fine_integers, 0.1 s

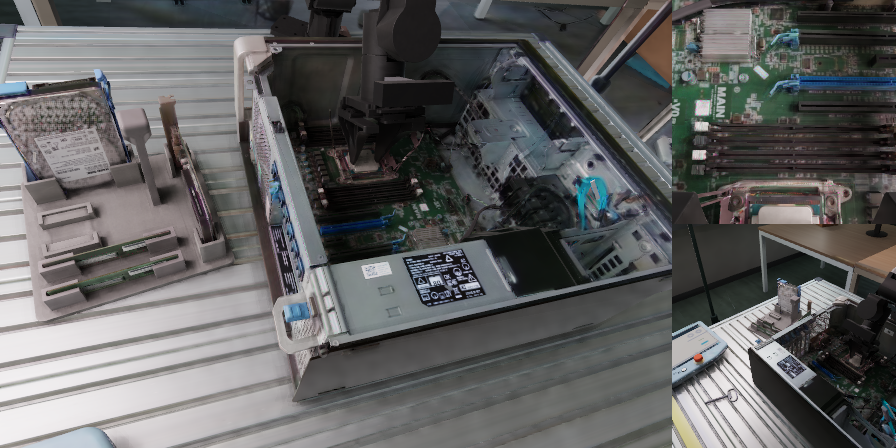R 287 172 43, 42 29 -86, 57 -82 0, 35. Camera 751 198 476, -60 -5 -80, -32 93 18
28652,17249,4264,-27519,-8687,-7541,3506

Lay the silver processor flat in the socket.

28875,17318,4159,-27591,-8716,-7472,2539
